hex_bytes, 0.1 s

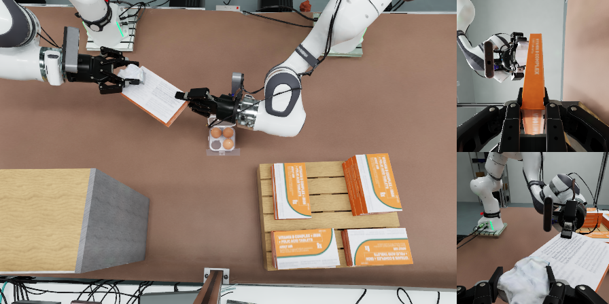R -264 679 466, 94 32 11, 11 2 -99, 56. L -136 704 399, -97 0 24, 0 100 -1, 25. Camera 1040, 0 95 32, 100 0 0

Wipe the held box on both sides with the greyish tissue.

7F984583C8007F4803CE4800800800800800800FEE
